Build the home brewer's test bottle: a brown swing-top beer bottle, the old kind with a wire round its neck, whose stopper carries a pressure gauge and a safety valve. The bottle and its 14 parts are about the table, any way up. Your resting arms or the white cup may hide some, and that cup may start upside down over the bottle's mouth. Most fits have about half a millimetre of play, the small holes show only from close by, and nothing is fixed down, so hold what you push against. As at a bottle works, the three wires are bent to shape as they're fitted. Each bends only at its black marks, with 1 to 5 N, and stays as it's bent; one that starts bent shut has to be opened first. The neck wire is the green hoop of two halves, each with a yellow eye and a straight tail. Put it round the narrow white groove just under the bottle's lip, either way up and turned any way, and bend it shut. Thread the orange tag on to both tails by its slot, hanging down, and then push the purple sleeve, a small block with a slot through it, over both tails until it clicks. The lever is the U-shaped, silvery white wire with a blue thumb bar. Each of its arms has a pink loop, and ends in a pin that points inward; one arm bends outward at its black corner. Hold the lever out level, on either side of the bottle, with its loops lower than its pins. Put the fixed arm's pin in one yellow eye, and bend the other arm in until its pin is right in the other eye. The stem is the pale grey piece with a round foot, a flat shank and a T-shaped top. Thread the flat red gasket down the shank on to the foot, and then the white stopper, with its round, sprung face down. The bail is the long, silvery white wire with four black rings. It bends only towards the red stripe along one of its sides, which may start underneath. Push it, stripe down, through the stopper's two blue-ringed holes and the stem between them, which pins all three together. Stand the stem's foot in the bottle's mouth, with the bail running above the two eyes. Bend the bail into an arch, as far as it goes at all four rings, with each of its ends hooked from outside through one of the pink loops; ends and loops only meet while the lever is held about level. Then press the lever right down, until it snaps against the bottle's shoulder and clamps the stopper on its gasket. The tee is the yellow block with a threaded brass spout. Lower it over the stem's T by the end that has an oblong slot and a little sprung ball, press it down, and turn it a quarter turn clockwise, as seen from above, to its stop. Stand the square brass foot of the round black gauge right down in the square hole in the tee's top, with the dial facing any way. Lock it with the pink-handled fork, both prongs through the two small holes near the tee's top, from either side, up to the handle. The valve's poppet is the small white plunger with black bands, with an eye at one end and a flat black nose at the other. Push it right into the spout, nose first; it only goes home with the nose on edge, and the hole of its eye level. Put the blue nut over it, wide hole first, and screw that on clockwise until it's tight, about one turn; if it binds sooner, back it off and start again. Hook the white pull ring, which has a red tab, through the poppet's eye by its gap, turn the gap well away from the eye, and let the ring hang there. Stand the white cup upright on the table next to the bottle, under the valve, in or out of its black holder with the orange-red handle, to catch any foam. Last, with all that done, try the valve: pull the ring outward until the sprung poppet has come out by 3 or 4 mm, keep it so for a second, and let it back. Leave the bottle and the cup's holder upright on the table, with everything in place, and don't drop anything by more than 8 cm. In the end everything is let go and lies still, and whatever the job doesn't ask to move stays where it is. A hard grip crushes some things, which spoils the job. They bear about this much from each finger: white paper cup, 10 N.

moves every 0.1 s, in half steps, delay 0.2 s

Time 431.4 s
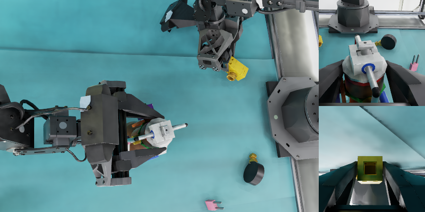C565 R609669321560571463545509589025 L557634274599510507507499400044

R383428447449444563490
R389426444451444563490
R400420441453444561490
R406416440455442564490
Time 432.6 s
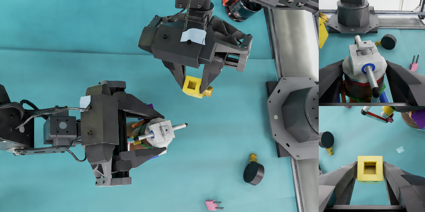C565 R565626288527577442412544517025 L557634274599510507507499400044

R475410431465442563490
R478436443473456547490
R462484462483476528490
R445526472490488515490
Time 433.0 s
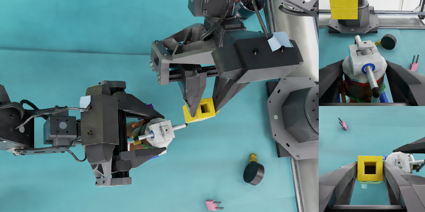C565 R562612277522573436403510478025 L557634274599510507507499400044

R456532483493496505490
R473516489495498506490
R485502494495498506490
R488498495496498504490
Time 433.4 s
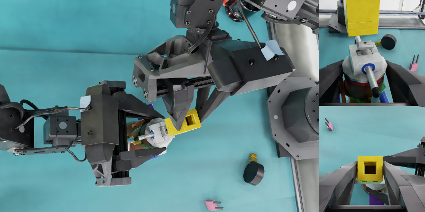C565 R556614273522572434405502470025 L557634274599510507507499400044

R490498495
R490500495
R492498495
R496498498
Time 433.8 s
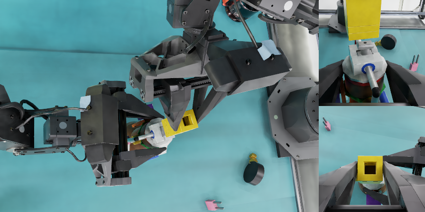C565 R555614273521572434405500470025 L557634274599510507507499400044

hold
hold
hold
hold
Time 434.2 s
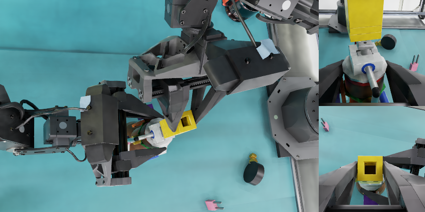C565 R554614272521571433405499469025 L557634274599510507507499400044

R498502500
R498504498
R498506498502500500490
R498508498
R498508498
R498510500502502498490
R500506500
